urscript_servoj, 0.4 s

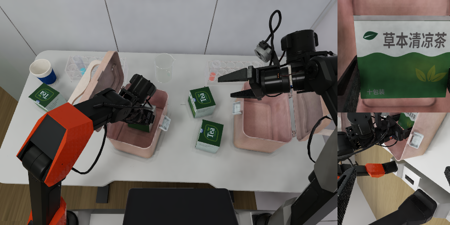R joints 7 111 -109 64 55 19, 326 -154 286, 16 84 -51, 12 -53 -84, 100. L joints -37 119 -84 33 7 -19, 346 98 70, 41 -10 -91, -27 -96 -2, 79. Camera 2 9 776, 46 -1 -89, 1 -100 2
servoj([0.1148, 1.9355, -1.9007, 1.1171, 0.9518, 0.3374]) # right
rq_move(3) # right
servoj([-0.6373, 2.0839, -1.4699, 0.5722, 0.1279, -0.3235]) # left
rq_move(55) # left

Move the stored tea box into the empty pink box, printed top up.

rq_move(0) # right
servoj([-0.6330, 2.0950, -1.9848, 1.0421, 0.1263, -0.3201]) # left
rq_move(65) # left
